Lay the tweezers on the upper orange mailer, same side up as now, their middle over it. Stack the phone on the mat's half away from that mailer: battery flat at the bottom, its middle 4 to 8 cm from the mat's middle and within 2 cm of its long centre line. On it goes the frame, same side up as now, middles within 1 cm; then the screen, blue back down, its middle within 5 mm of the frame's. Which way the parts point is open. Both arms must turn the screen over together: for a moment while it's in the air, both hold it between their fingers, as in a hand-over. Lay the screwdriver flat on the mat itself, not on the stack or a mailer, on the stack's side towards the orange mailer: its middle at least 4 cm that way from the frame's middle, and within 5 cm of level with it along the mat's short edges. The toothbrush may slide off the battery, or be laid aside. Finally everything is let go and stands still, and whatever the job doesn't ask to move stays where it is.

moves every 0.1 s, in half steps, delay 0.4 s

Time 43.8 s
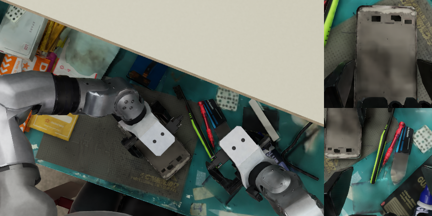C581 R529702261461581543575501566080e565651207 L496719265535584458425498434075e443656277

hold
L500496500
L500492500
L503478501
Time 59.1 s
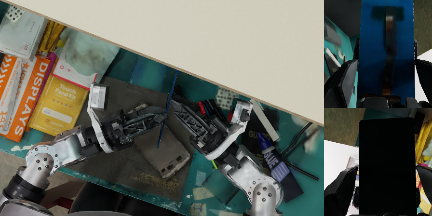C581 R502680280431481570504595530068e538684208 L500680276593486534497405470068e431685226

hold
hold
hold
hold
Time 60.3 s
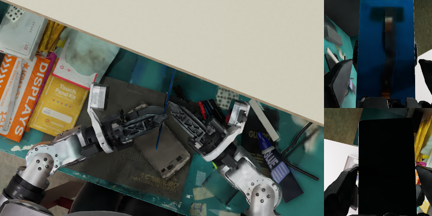C581 R501681280431483570506595529068e537685208 L500681276593487534498405470080e431685226

L467498509
L456496513503498501500
R500506500501496491490 L451498516508496510500
R499512498501494483490 L451498518514496516500
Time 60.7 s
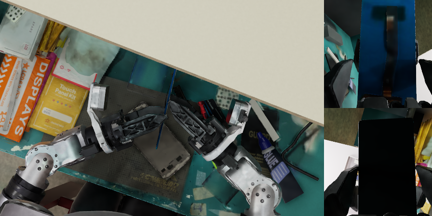C581 R501680280431482570505595530068e537685208 L499681276593487534498405470080e430685227

R496526495500490468490 L451496518520498523500
R494534494501488460490 L451494518523502526500e475480508
R494534494504486454490 L449496519524502528500e476478510
R494534494504486454490 L447500519523504530500
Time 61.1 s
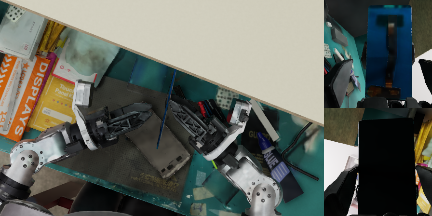C581 R502680280429483569508595531068e538684209 L491682278593492535504406467080e425682227

R493534492502486455490 L446502522521502533500
R496534493501488453490 L447502524520500534500
R497536492503488453490 L445504525520498534500
R498536494503486453490 L443502525520498535500
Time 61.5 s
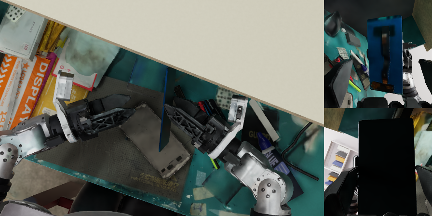C581 R501686279422500563528590534068e542682211 L483681280595503532518413455080e420677229

R498536494503486453490 L443504525520496535500
R501534496501488453490e506492519 L444502527522496535500
R503536495503488453490e504494518 L444502527522498535500
R503534497503488453490 L444502527522498535500
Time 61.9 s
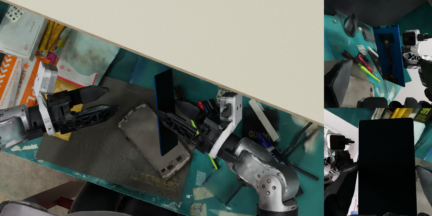C581 R501691278420521557548579539068e546680213 L475682283593519531534423446080e415671231

R506534498505488452490 L444504527520498535500e491478503
R505536496503488453490 L444504527522496535500
R508536497503488453490 L442506528523496537500
R508536497505490452490 L440506528523498537500
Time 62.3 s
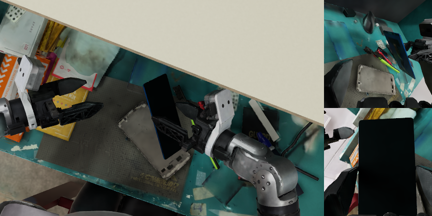C581 R500696277424541550563563545068e547678217 L467683285588535533548438438080e411665231

R508534499505490452490 L442502530523500537500
R508534499505488452490 L443502531523498537500
R508532499505488452490 L443502531525498536500
R511532501505490456490 L444500529523498532500
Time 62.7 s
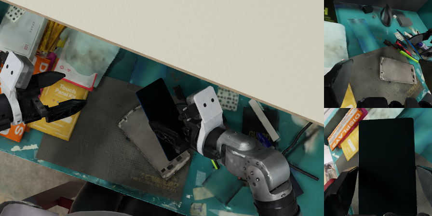C581 R500702276433559545573543553068e548676222 L458686288579548537558456432080e410662231

R509522501504494467490 L458496525519498525500
R512518504506496473490 L463496523516498522500
R510514505504496475490 L467496521514498518500
R511512507505496477490 L468494519514498518500
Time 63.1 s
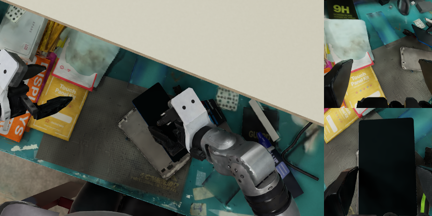C581 R500707275446574541576523560068e546675226 L450688291569559541564475428080e408658231

R511510507504498480490e506486517 L470494518513498515500
R513510508504500482490e509484514 L474492517511500515500
R506510504504500486490 L475492519511500513500
R504510505502498487490 L472494518511498513500
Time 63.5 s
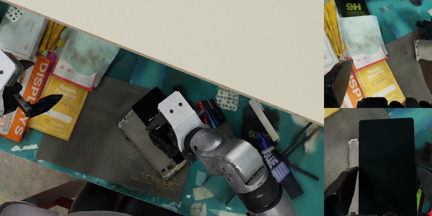C581 R501710274456580540576510565068e545675229 L446689292562564545566487426080e408657230

R507506508504500486490 L474494517510496511500
R511504509503500489490 L480492515509498510500
R511502507502502493490e506492504 L485490513506498506500
R511500509 L487490513506496504500
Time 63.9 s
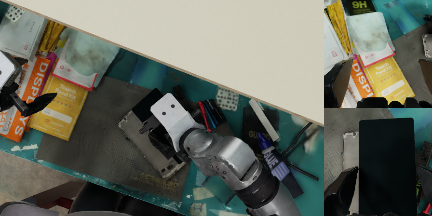C581 R501711274460583540575504566068e545673231 L443689293559566546566493425080e408656230

R508498510 L489490510505496503500
R506498511 L489490510505496503500
R508498510 L490492508
R507498508 L494496506
